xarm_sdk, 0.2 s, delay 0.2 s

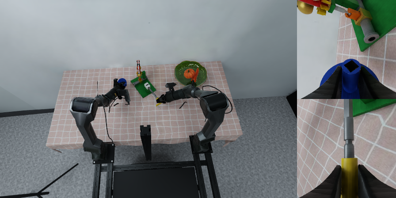R 279 -85 80, 14 70 -70, 39 -68 -61, 19. L 416 147 95, 78 -43 -46, -54 -8 -84, 18. Camera -187 8 1011, 46 -2 -89, -8 -100 -2
right.set_servo_cartesian([279.3, -84.8, 79.6, -138.6, -21.7, 11.7])
right.set_gripper_position(159)
left.set_servo_cartesian([416.4, 147.5, 95.2, -118.7, -17.0, -109.6])
left.set_gripper_position(151)

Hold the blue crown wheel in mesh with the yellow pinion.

right.set_servo_cartesian([279.5, -84.2, 79.3, -138.4, -21.6, 11.5])
right.set_gripper_position(0)
left.set_servo_cartesian([406.1, 112.9, 85.2, -119.0, -0.2, -120.4])
left.set_gripper_position(0)
